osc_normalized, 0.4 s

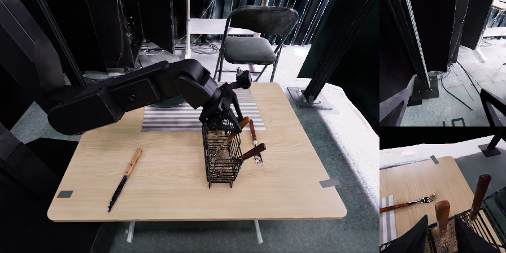R 38 -775 180, -17 -76 -62, -98 19 4, 36. L 554 223 186, 94 -1 -35, -1 -100 2, 99. Base. Camera -302 -690 534, 67 7 -74, 12 -99 2

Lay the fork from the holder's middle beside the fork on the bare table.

[0.000, -0.018, -0.007, 0.005, -0.001, -0.001, 0.25, 0.000, 0.000, 0.000, 0.000, 0.000, 0.000, -0.99, 0.000, 0.000, 0.000]
